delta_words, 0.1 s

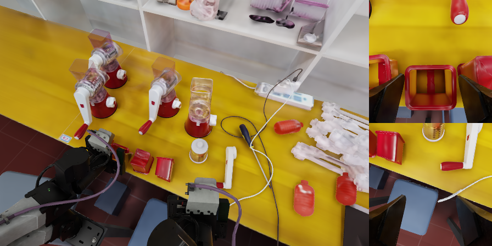R 31 535 70, 6 58 81, 100 -2 -6, 77. L -231 641 263, 35 43 83, 92 0 -39, 80. Camera 701, 0 86 51, 100 0 0

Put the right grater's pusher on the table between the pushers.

R open 1 L left 1 up 25 near 1 tipnear 2 tipleft 1 close 1
